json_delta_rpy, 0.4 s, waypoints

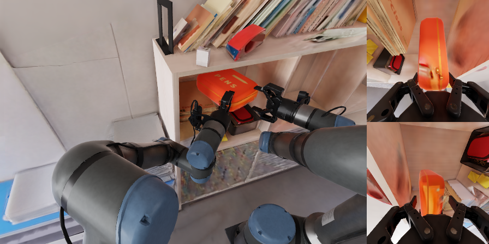R 391 -452 514, 91 39 -15, -14 -6 -99, 87. L 408 -359 509, 71 -71 -2, 1 -2 100, 78. Camera -116 11 993, 68 -23 -70, -32 -95 0

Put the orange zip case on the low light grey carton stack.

{"right": {"position": {"x": -4.1, "y": -34.5, "z": 3.0}, "rotation": {"roll": 0.1, "pitch": 0.0, "yaw": 0.0}, "grip": 1.00}, "left": {"position": {"x": 0.2, "y": 0.1, "z": 0.0}, "rotation": {"roll": 0.0, "pitch": 0.1, "yaw": 0.0}, "grip": 0.69}}
